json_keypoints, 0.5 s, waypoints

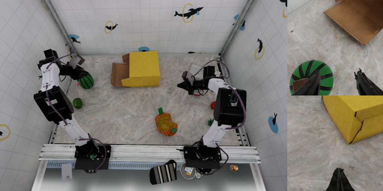R 381 -198 123, 29 84 -47, 94 -33 -2, 0. L 432 384 201, 51 -47 -72, -66 -75 3, 44. Camera -165 -14 946, 50 4 -87, 2 -100 -3
{"right": {"points": [346.7, -298.3, 179.7, 371.5, -194.7, 123.6, 390.4, -201.3, 123.2]}, "left": {"points": [371.5, 440.6, 287.4, 411.0, 360.0, 201.6, 453.3, 407.9, 199.9]}}

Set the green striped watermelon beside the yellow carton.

{"right": {"points": [346.7, -298.6, 178.6, 371.7, -194.6, 123.2, 390.6, -201.3, 122.8]}, "left": {"points": [352.8, 475.5, 295.4, 408.4, 404.0, 210.4, 441.0, 459.6, 209.4]}}
